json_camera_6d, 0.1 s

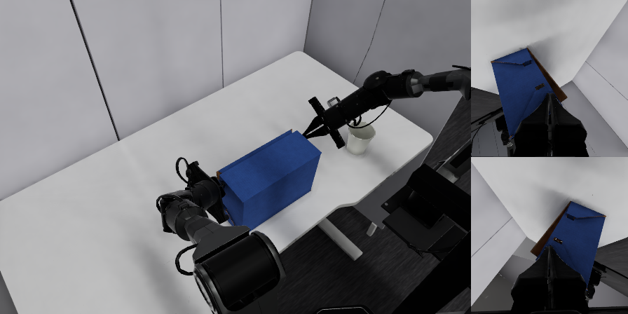R 179 -53 997, -77 49 42, 52 85 -4, 0. L -38 68 893, 32 -13 94, -49 -87 4, 0. Camera 879, 0 -64 -76
{"right": {"position": [0.179, -0.053, 0.997], "rotation": [0.374, -0.186, 0.908, 0.524, 0.851, -0.041], "gripper": 0.000}, "left": {"position": [-0.038, 0.068, 0.893], "rotation": [-0.810, 0.476, 0.343, -0.493, -0.869, 0.045], "gripper": 0.000}}

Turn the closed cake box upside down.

{"right": {"position": [0.166, -0.035, 0.979], "rotation": [0.321, -0.119, 0.940, 0.590, 0.801, -0.100], "gripper": 0.000}, "left": {"position": [-0.008, 0.062, 0.896], "rotation": [-0.764, 0.487, 0.423, -0.474, -0.869, 0.144], "gripper": 0.000}}
